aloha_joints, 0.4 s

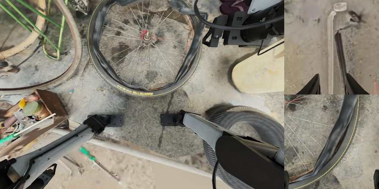R joints -13 78 98 -85 -6 -11, 274 -256 304, 45 -1 -89, -2 -100 0, 98. L joints 139 114 74 -50 15 88, -238 475 17, 17 20 -97, 78 -63 1, 31. Camera 55 1 561, 17 -1 -98, -1 -100 1
[2.423, 1.982, 1.295, -0.880, 0.261, 1.532, 0.31, -0.230, 1.355, 1.715, -1.476, -0.100, -0.189, 1.00]

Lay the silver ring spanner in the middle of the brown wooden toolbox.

[2.426, 2.009, 1.267, -0.786, 0.267, 1.539, 0.32, -0.230, 1.355, 1.715, -1.476, -0.100, -0.189, 1.00]
